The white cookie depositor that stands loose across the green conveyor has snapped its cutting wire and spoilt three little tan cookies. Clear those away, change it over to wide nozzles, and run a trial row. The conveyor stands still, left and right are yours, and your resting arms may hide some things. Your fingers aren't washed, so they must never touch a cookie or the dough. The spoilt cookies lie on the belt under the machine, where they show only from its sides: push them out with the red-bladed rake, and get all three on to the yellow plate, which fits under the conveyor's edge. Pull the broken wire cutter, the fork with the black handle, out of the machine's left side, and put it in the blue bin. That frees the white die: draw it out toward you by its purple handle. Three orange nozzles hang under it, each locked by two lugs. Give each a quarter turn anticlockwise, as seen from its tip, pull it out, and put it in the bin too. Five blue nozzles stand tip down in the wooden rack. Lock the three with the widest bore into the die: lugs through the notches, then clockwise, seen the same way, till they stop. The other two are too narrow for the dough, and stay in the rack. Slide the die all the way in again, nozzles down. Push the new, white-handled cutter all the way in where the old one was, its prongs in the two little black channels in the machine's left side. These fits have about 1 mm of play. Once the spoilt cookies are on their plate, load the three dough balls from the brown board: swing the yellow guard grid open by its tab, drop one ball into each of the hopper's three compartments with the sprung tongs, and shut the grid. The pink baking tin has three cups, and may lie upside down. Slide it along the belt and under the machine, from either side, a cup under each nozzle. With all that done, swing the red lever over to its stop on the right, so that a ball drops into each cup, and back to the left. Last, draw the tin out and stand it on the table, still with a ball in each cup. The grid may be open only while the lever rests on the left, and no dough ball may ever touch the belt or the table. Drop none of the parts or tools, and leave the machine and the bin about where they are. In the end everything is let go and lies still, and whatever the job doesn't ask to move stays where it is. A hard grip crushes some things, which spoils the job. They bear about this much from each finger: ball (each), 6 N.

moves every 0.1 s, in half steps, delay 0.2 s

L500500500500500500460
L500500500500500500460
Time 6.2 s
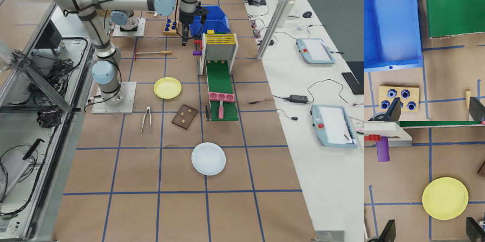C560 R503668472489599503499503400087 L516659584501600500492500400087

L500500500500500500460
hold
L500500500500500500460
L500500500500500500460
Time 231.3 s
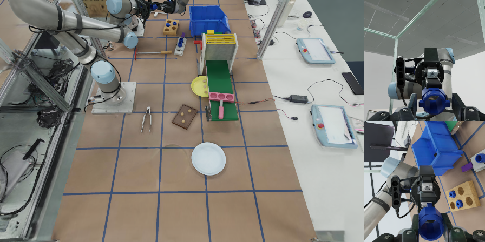C560 R458663549552543574475590464032 L459664550448457426418502557049

L517524534486488474500
L510514520492494484500
L506508510496496492500
L502504506
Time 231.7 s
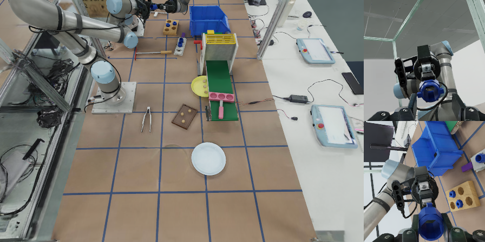C560 R458663549552543574475590464032 L462668556447459426416518551049

L502502504
hold
hold
L498500500498500498500
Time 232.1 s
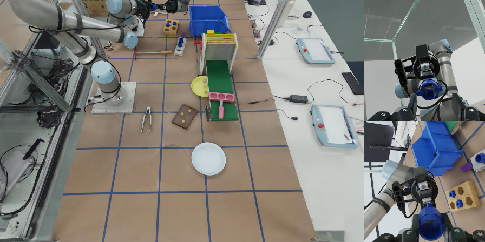C560 R458663549552543574475590464032 L462668557446460426416521549049

L496504504494498488500
L494508510488494474500
L490514516481488456500
L488520524473484438500
L487524530465482423500
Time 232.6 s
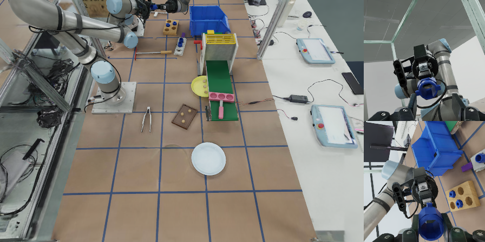C560 R458663549552543574475590464032 L462669557446461426416526548049

L485530536458480411500
L485536542452480401500
L487540544448482395500
L489542548446484393500
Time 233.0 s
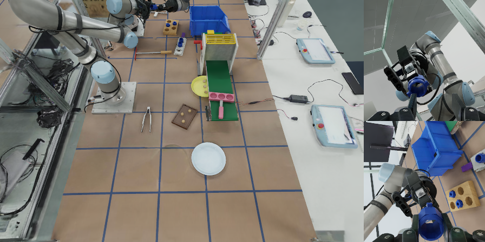C560 R458663549552543574475590464032 L460672561440467427425556536049

L493544548446488395500
L495544546450490399500
L499540544452494407500
L501536540459496417500
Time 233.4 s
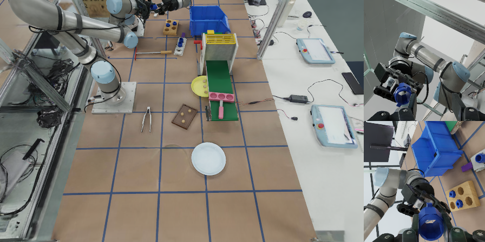C560 R458663549552543574475590464032 L459677566434479428456588515049

L501530532467498433500
L502522524475500450500
L500514516485500468500
L500508508492500480500
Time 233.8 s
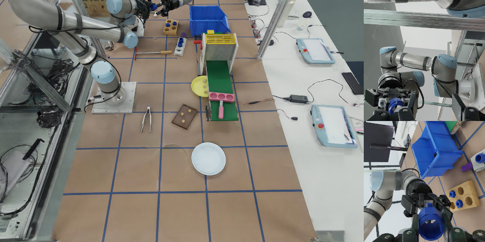C560 R458663549552543574475590464032 L459682571430491429489599497049

L500502504496500490500
hold
hold
L500500500498500496500
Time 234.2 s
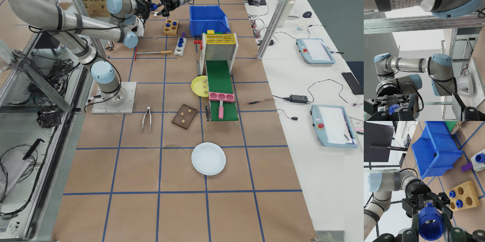C560 R458663549552543574475590464032 L459683573429494429500600492049

L500502502496500490500
L500506506492502478500
L500510510485504466500
L500516514479506452500
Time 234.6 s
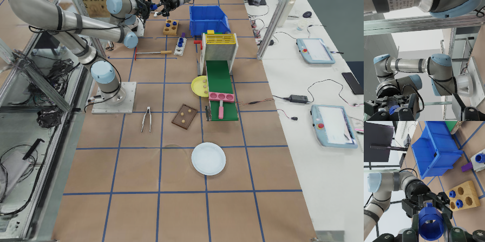C560 R458663549552543574475590464032 L459683573429495430502600491049

L500520518473508438500
L502524524467510427500
L506528528461514415500
L509530532456520407500
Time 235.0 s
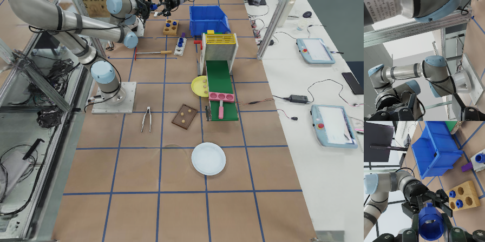C560 R458663549552543574475590464032 L459685574428503431520596483049

L513530536454524401500
L517530538454530399500
L521530542454536397500
L527528544454540397500
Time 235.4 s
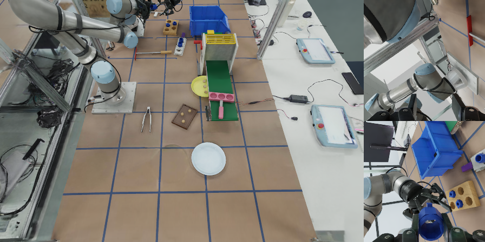C560 R458663549552543574475590464032 L459688578427517434548581467049

L531524543456544399500
L533522545458546403500
L535518545462548407500
L535514543466548413500
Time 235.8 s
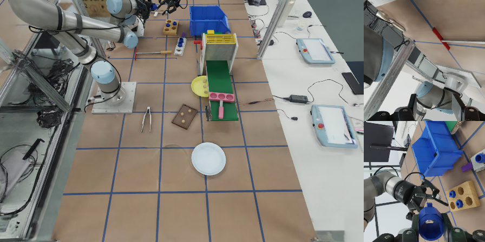C560 R458663549552543574475590464032 L462692583430539440571541443049

L535510541471548422500
L533506537475544430500
L529504532479540442500
L524502526485532454500
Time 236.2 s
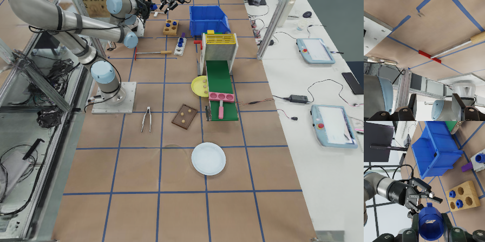C560 R458663549552543574475590464032 L467694588436556447566504425049

L518502520489524468500
L512502512494514480500
L506500508496508488500
L504500504498504494500
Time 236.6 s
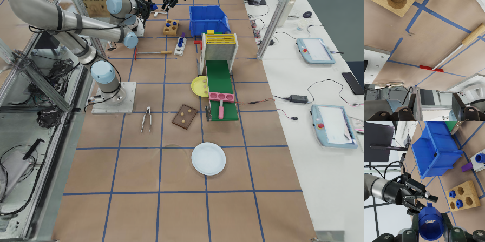C560 R458663549552543574475590464032 L470694592441564451555487417049

hold
hold
L500502500
L500504504498504496500
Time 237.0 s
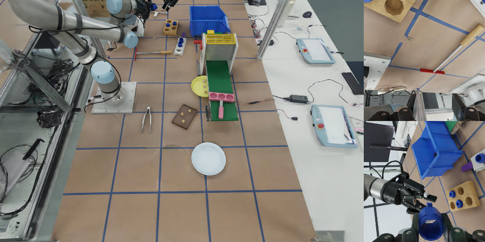C560 R458663549552543574475590464032 L471694593443567452551482416049

L502510508496510488500
L506514516494518478500
L508520522491528468500
L513524530489536460500
L515526536487544452500
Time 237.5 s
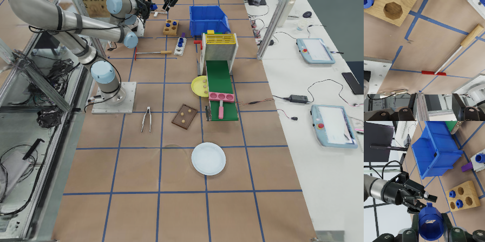C560 R458663549552543574475590464032 L471695594444568453547479414049

L519530544485552446500
L523530550485560442500
L525530556487566438500
L529530560489572436500
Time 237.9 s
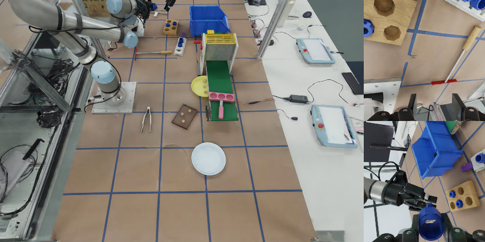C560 R458663549552543574475590464032 L473698598450576458526467409049

L531528563493578434500
L533524565495582436500
L535520567499584438500
L535514569501586440500
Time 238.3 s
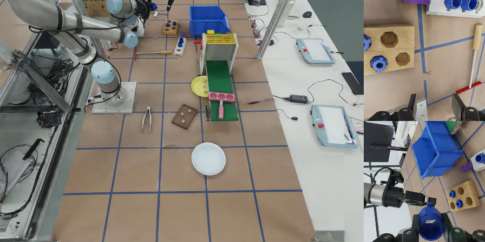C560 R458663549552543574475590464032 L476702605461586467489460409049

L535510569505586444500
L533506567509586448500
L531502565511582452500
L529498564515578458500
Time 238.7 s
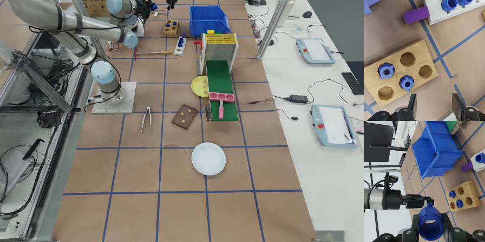C560 R458663549552543574475590464032 L480704613475594479448468421049

L527494560515572462500
L525492554517566468500
L521492548516558472500
L517492540516550478500
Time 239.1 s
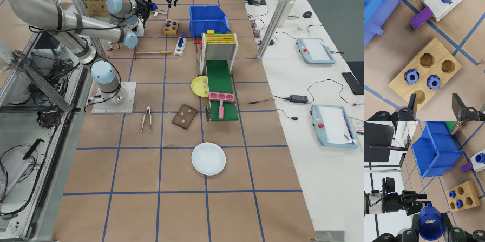C560 R458663549552543574475590464032 L484704620489599490420485442049

L513492532514540482500
L510494522510528488500
L506496514506518492500
L504498508504510496500
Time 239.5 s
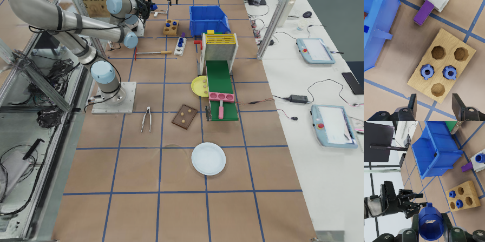C560 R458663549552543574475590464032 L486703626498600498408497460049

L502498504
hold
hold
hold
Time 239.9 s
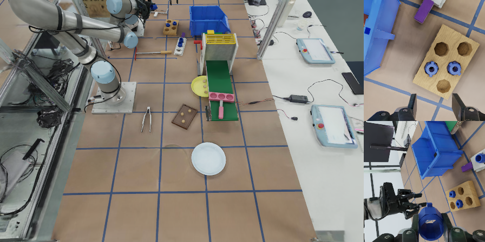C560 R458663549552543574475590464032 L487703627500600500406500465049

hold
R506506502498500500490
R524520508490500504490
R550546515478500508490
R578576521462498513490
R604608526446496519490
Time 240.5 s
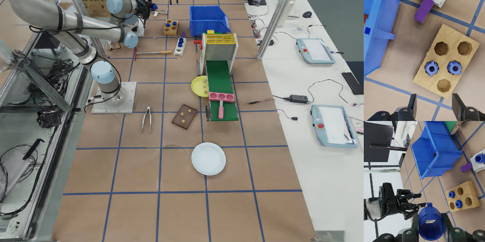C560 R458664550552545573475590463032 L487702627500600500406500466049

R624640526434492523490
R632668522422488527490
R632690514415482533490
R626706504411476538490
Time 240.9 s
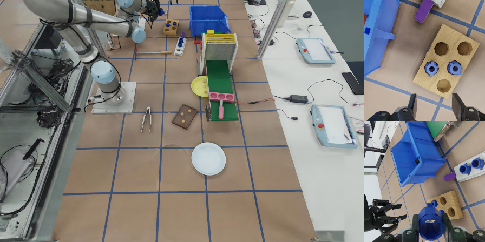C560 R470676553547562563470579446032 L487703627500600500406500466049

R612712490411472542490
R594710478413466543490
R575698469419464545490
R559680461425464543490
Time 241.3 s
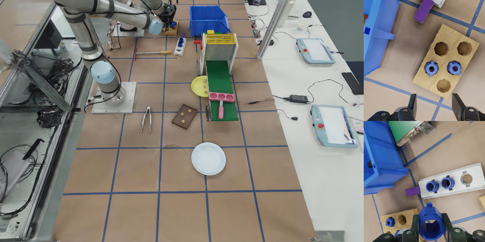C560 R484696554534584543466553422032 L487703627500600500406500466049

R543656459437466541490
R529626461449470535490
R519592470462476529490
R512558480476484518490
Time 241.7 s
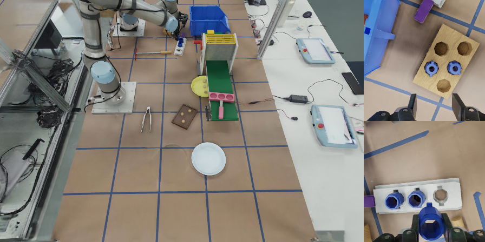C560 R493722550511599512474515405032 L487702627500600500406500466049

R506534488486490512490
R504518492492496506490
R502508496
R502504496
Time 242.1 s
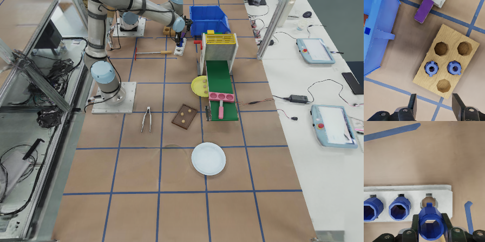C560 R495730547501600501481501402032 L487702627500600500406500466049

hold
hold
hold
hold
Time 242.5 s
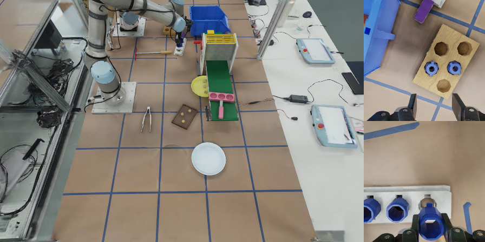C560 R495731547500600499481499402032 L487702627500600500406500466049

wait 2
R500514502
R500542504
R500556504
R500550504
R500536502
R498522502
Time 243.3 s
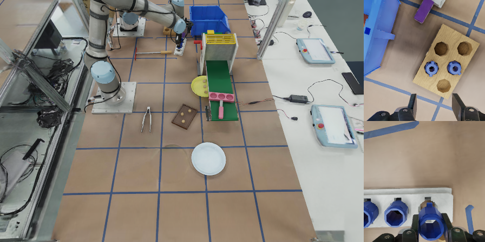C560 R496734547500600499481499402032 L487702627500600500406500466049

R498512500
R498506500
hold
hold
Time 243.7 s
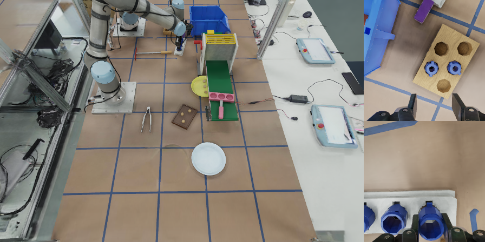C560 R496738547500600499481499402032 L487702627500600500406500466049

hold
hold
hold
L500500500500500500522
R500500500 L500500500500500500522
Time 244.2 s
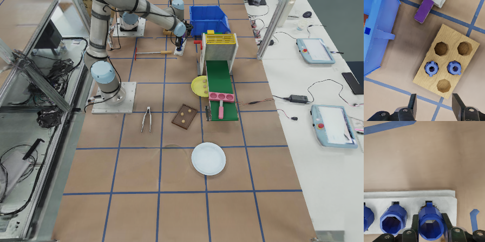C560 R495738547500600499481499402032 L487702627500600500406500466049

R500502500 L500500500500500500522
R500504500 L500500500500500500522
R500506500 L500500500500500500513
R500508500
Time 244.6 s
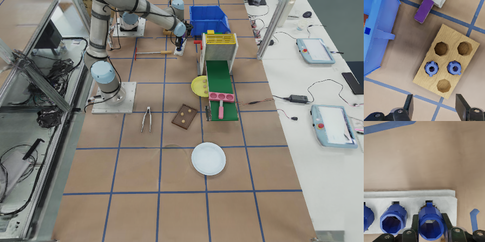C560 R495738547500600499481499402032 L487702627500600500406500466065

R500510500
R500510500
R500510500
R500508500
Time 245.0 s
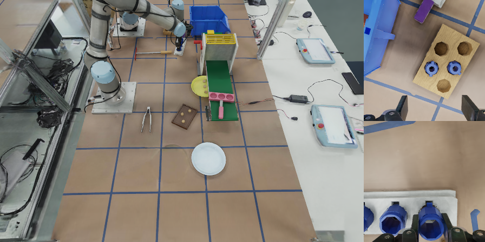C560 R495739547500600499481499402032 L487702627500600500406500466071

R500506500
R500506500
R500504500
hold
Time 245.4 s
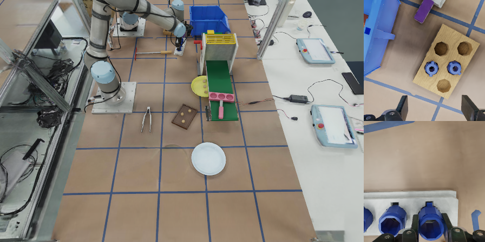C560 R495740547500600499481499402032 L487702627500600500406500466071

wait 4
R500502500
R500504500
R500506500
R500506500
R500506500
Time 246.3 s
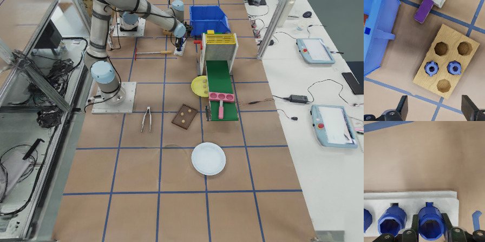C560 R495740547500600499481499402032 L487702627500600500406500466071

R500506500
R500506500
R500506500
R500506500
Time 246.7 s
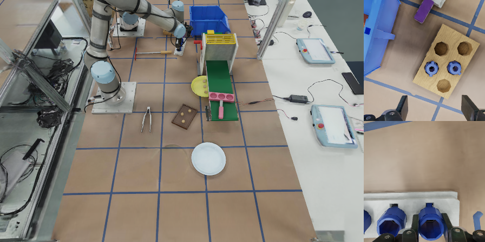C560 R495741547500600499481499402032 L487702627500600500406500466071

R500504500
hold
R500502500502538500490
R500502500502576500490
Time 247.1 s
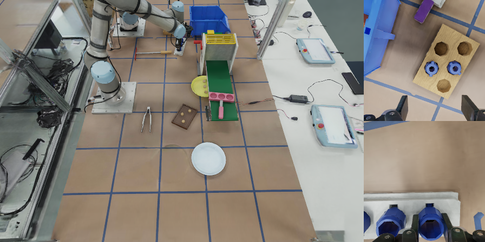C560 R495742547500600499481499402032 L487702627500600500406500466071

R500502500502612500490
R500502500500636500490
R500502498500648500490
R500502498500654500490
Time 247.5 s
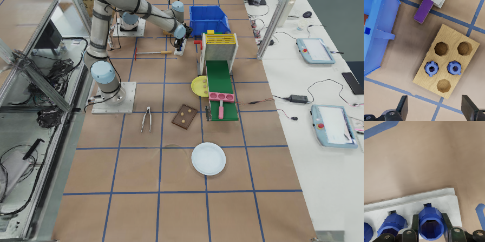C560 R496742548500600500463500407032 L487702627500600500406500466071

R500502498500658500490
R498502498500658500490
R498502498500660500490
R498502500500660500490
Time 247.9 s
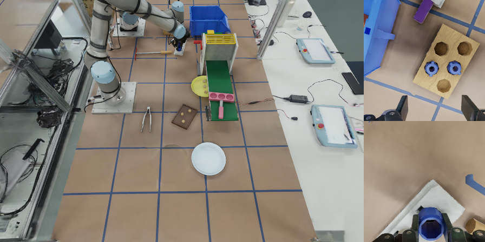C560 R496742547501600500411501453032 L487702627500600500406500466071

R498502500500620500490
R498502500500582500490
R498502500500546500490
R498502500500522500490
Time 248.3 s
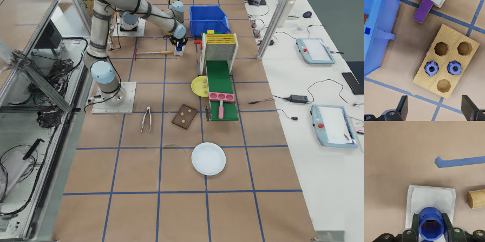C560 R496742547501600500401501514032 L487702627500600500406500466071

R500502498500510500490
hold
hold
hold
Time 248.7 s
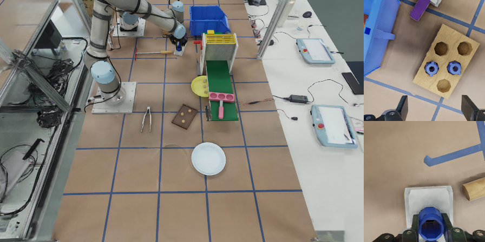C560 R496742548501600500404501528032 L487702627500600500406500466071

hold
R498500498500502502540
R498500498500502502540
R498500498500502502540
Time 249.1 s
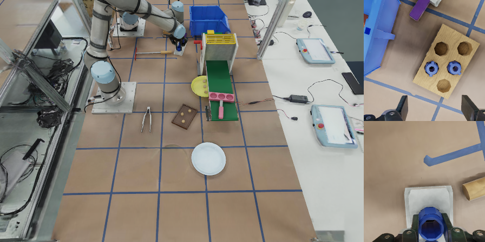C560 R496742548501600500404501529032 L487702627500600500406500466071

R498502498500500502540
R500490498500500500540
R502480498500500500534
R502470500500500500519
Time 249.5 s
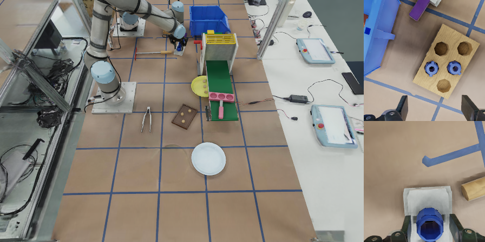C560 R495742548500600500404500529052 L487702627500600500406500466071

R502460500500500500514
R504456502500500498509
R502454502
R502464502
